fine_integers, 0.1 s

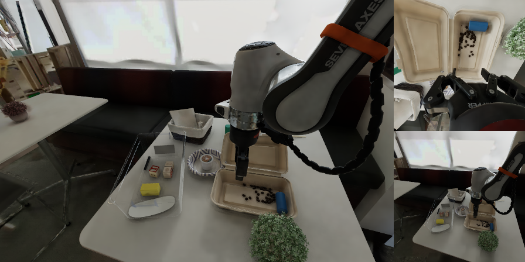R 504 33 111, 3 0 -100, -48 88 -1, 75. Camera 335 399 518, 56 -62 -56, -77 -63 -7
50422,3299,11097,-7708,30098,-65,7550

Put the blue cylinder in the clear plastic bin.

44857,2190,11437,-7327,30345,-24,7564
